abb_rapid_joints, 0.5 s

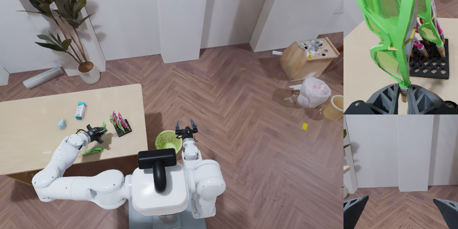R joints -109 -91 88 -101 0 0 0, 478 -179 75, 99 3 -13, 2 -100 -4, 85. L joints 35 -10 -1 -82 -46 -13 -27, 467 363 87, 61 -49 -62, -77 -56 -31, 10. Camera -193 -44 1326, 51 -3 -86, -10 -99 -2
T_ROB_R: MoveAbsJ [-109.5,-91.2,87.9,-100.7,0.0,-0.4,-0.3], vmax, fine, tool0;
T_ROB_R: g_MoveTo 84.8;
T_ROB_L: MoveAbsJ [35.4,-10.0,-1.4,-82.1,-46.3,-12.8,-26.8], vmax, fine, tool0;
T_ROB_L: g_MoveTo 9.5;

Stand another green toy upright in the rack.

T_ROB_L: MoveAbsJ [46.3,-11.7,-7.7,-80.5,-53.6,-20.2,-24.4], vmax, fine, tool0;
T_ROB_L: g_MoveTo 0.0;
